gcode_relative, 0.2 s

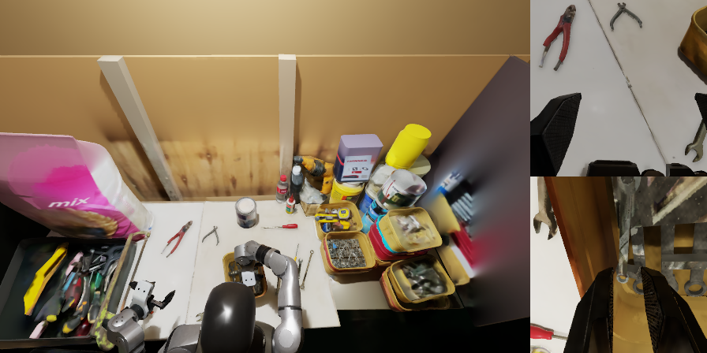R 272 -25 83, 2 -22 -97, -13 97 -22, 18. L 160 291 187, 76 -27 -59, -31 -95 4, 82. Camera -50 -61 1051, 66 0 -75, 3 -100 2

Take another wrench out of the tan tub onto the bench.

T1 G91 G1 X0.0 Y0.0 Z0.0 A0.0 B0.0 C0.0 S18.6
